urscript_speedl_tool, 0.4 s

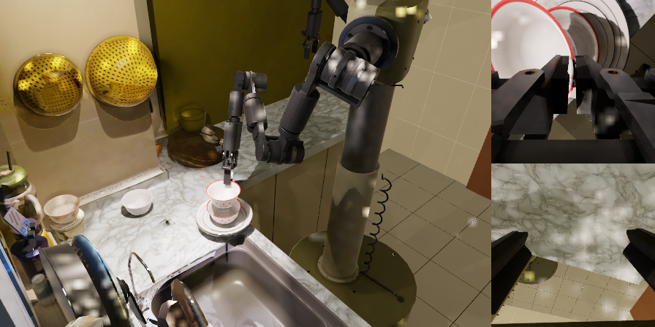R 307 631 1829, -2 100 1, 52 0 85, 78. L -60 810 1086, -11 91 -40, 24 41 88, 5. Base. Head 51 50. Camera 963, 0 56 83, 100 0 0

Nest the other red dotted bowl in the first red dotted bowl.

speedl(in_tool([0.000, 0.000, 0.000, 0.00, 0.00, 0.00]), a=5) # right
rq_move(0) # right
speedl(in_tool([0.002, 0.019, 0.040, -0.01, 0.00, -0.01]), a=5) # left
rq_move(255) # left
set_base([0.000, 0.000, 0.000])
set_head([0.00, 0.00])
